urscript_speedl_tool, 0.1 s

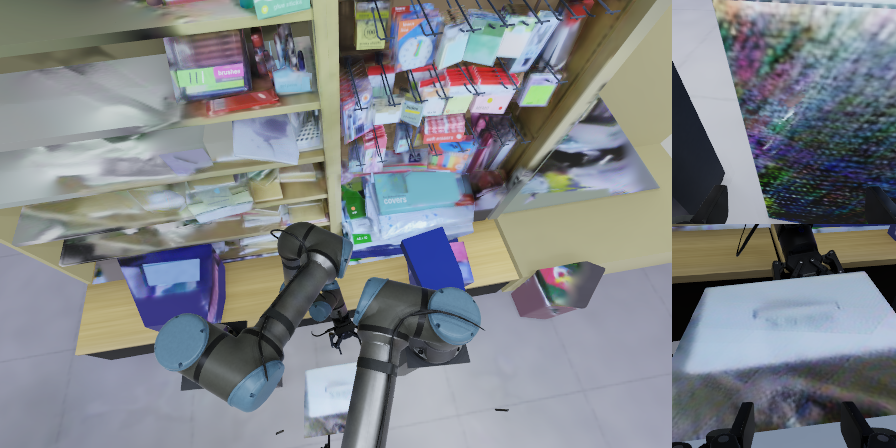R -25 1442 -96, -1 57 82, 100 0 1, 60. L 31 1572 217, 28 59 -75, -95 4 -32, 88. Camera 1804, -2 88 47, 100 2 0

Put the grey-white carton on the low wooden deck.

speedl(in_tool([0.000, 0.000, 0.000, 0.00, 0.00, 0.00]), a=5) # right
rq_move(80) # right
speedl(in_tool([-0.054, 0.196, 0.129, -0.40, -0.23, 0.20]), a=5) # left
rq_move(0) # left
